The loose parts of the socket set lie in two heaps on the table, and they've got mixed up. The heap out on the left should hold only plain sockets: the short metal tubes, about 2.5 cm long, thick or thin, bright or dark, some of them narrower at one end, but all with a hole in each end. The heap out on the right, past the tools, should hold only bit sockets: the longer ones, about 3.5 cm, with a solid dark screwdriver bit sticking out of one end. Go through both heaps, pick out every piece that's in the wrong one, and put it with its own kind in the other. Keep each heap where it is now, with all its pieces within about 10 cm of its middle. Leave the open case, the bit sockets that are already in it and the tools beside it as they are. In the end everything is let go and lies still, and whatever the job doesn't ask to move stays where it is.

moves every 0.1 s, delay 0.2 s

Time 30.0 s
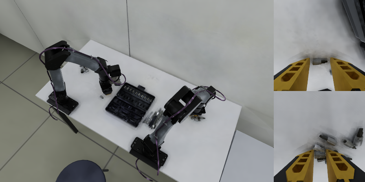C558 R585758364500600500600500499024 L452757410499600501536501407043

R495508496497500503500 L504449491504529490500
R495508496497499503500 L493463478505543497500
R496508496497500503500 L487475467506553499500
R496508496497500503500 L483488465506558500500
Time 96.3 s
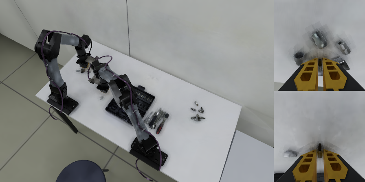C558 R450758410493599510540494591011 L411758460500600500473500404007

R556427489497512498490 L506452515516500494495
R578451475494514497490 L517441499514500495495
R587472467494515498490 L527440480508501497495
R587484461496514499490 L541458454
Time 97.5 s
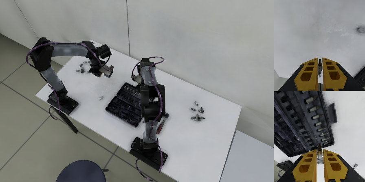C558 R517737389500600500580500560011 L444741426503600506462506408007

R571489477505511501490 L529515461496492501495
R572489477505510501490 L517526476496493501495
R572489476504510500490 L514531487497494498495
R571489477504509500490 L510530493497495496495
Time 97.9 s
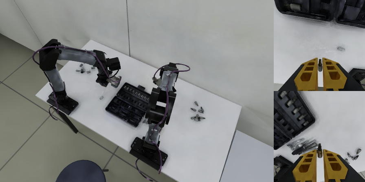C558 R544737380499600499591501542011 L453745411497600502464501407007

R572489479503508500490 L507530494497496497495
R566498481502508500490 L508523494498497496495
R560506481500507501490 L509518495498498495495
R539521487500506501490 L507509495498498496495
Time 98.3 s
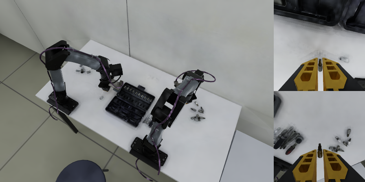C558 R573736370500600501597499523011 L454756410496600501468500405007

R526532495501506500490 L507504495498499496495
R514537502502506498490 L506502494498499497495
R508540506502507497490 L505502494497499497495
R507536507503505496490 L505502494497499497495
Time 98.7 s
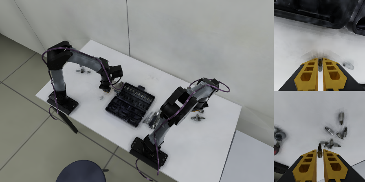C558 R582744364497600499599503514011 L454758410497600502468501405007

R508530508504504495490 L505502494498499497495
R509522508504502495490 L505502494497499497495
R508516509504501495490 L505502494497499497495
R507510508503501496490 L505502494497499497495
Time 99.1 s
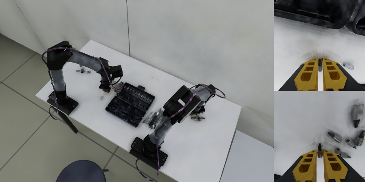C558 R582757364497600498599504510011 L454758410497600502468501405006

R505505506503501497490 L505502494497499497495
R505505505502501497490 L505502494497499497495
R504505505502501497490 L505502494497499497495
R504505505502500497490 L505502493497499497495
R504505505502500497490 L505502493497499497495
R504505504502500497490 L505502493497499498495
R504505504502500497490 L505502494497499497495
R509491507505501494514 L509492495498499494524
R512476511508500490509 L512483496499499490524
R515464513510500487506 L516470496501499485517
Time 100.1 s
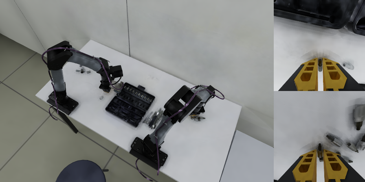C558 R583758365497600499600503509011 L454758410497600502468501405009

R515453514512500486500 L518458497502499481500
R514451512512500486500 L514449496500487483500
R511455509510500487500 L507448493497476488500
R508464508509500489500 L494460482493463493500
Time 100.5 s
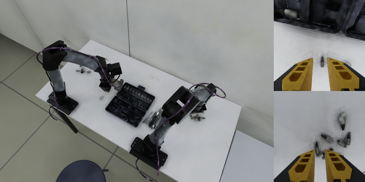C558 R585752367504600505599495509019 L457751411508600504469507405029

R506470507508500490500 L485467472490454494500
R505477505507500492500 L478477465489447495500
R504482504505500493500 L473486464487441496500
R504486504505500494500 L473500470487440498500
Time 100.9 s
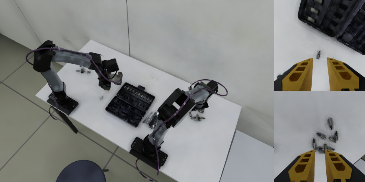C558 R587745368511599510599488509019 L457741408514599506502505400029

R504486505504500494500 L477508476487440498500
R504486505505500494500 L485512484489449497500
R505485505505500494500 L494512490491457496500
R505485505505500494500 L503509493494472494500
